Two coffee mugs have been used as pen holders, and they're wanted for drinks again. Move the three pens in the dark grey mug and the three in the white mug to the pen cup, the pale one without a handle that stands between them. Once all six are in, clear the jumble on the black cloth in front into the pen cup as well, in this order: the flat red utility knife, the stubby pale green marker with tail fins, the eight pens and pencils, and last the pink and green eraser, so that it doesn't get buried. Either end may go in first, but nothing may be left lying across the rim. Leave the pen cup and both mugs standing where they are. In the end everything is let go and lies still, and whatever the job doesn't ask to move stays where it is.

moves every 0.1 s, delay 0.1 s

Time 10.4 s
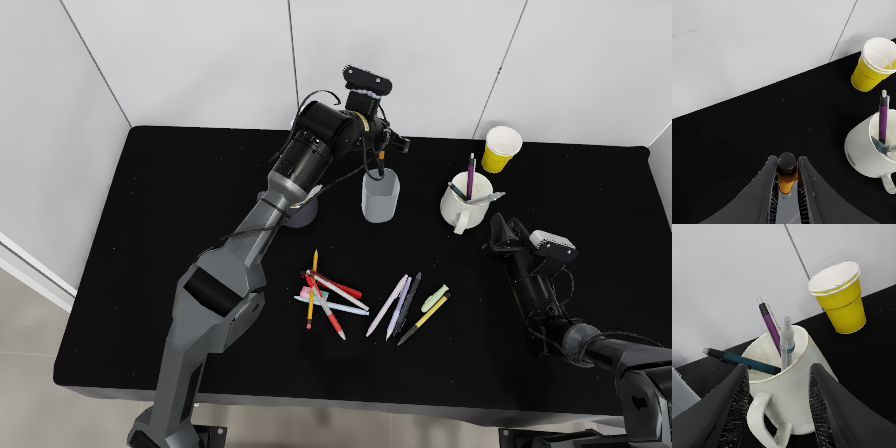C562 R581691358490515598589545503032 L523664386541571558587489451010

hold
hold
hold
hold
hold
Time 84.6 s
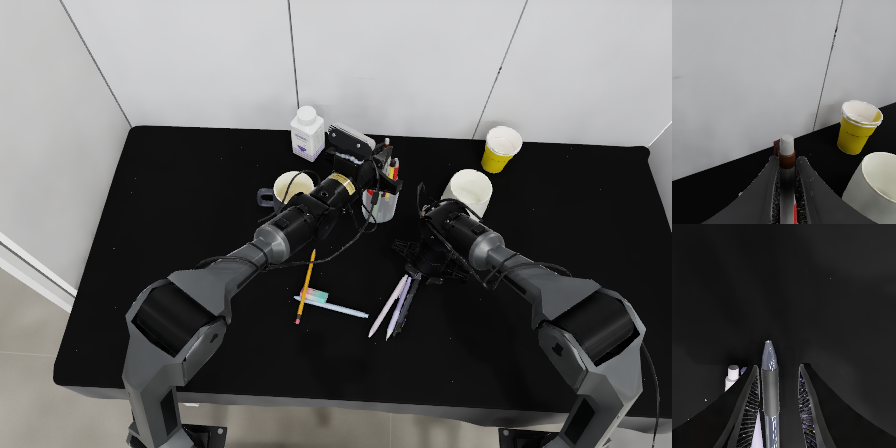C562 R547719341501600504590501456021 L526674384557527578582489444008

R500514501501499500500 L503544498
R500512499499499500500 L503544499
R499509496497499501500 L503534499
R497507493494499503500 L502526499
R497507491493499503500 L502517499
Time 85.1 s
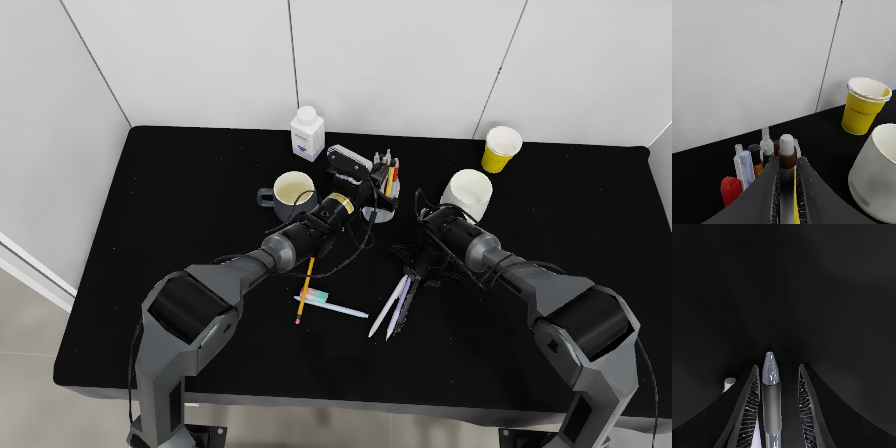C562 R546722340501600503590501456021 L526687383557526578582488444008

R498504493494499503500 L502513499
R501501496497499501500 L502511499498500501514
R502501499 L502510499498500501512
R503501500 L502511499498500501506
R503501500 L502509499
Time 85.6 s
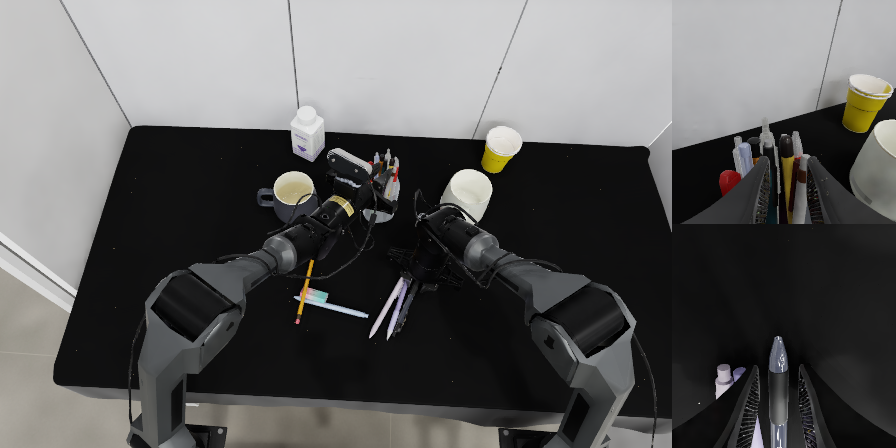C562 R545724338497600498590502456021 L527689384557526578582488444020

R502501500 L501506499
R502501500 L501503499
R502501500499500500479
R502501500499500500479
R501501501500500500492
